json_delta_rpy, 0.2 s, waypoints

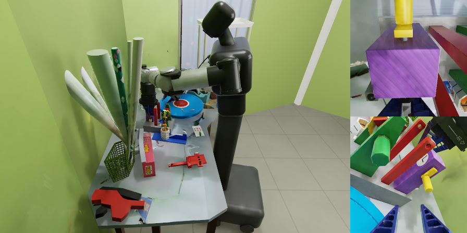R 389 -123 129, 35 91 -23, 70 -9 71, 29. L 450 44 125, 0 0 -100, -100 0 0, 12. Camera 58 1124 886, 17 -81 -57, -98 -20 0

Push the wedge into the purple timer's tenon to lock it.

{"right": {"position": {"x": 0.1, "y": 0.1, "z": 0.1}, "grip": 0.29}, "left": {"position": {"x": -0.6, "y": -1.3, "z": -2.9}, "rotation": {"roll": 0.1, "pitch": 0.0, "yaw": 0.0}, "grip": 0.00}}
